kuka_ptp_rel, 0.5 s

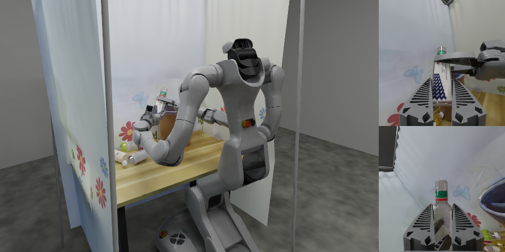R joints -90 6 -19 -121 28 -15 10, 416 86 375, 85 50 14, 47 -62 -62, 62. L joints 92 30 -6 -113 -23 -7 -37, 391 118 327, 71 -70 4, -68 -71 -17, 63. Base. Camera -1075 865 820, 78 -52 -34, -55 -83 0

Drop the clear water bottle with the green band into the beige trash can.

R: PTP_REL {A1 0.10, A2 0.17, A3 0.18, A4 -0.45, A5 0.09, A6 -1.01, A7 -0.08}
R: GRIP(55.3)
L: PTP_REL {A1 2.13, A2 0.13, A3 -2.47, A4 0.21, A5 -1.36, A6 -1.77, A7 -1.70}
L: GRIP(100.4)
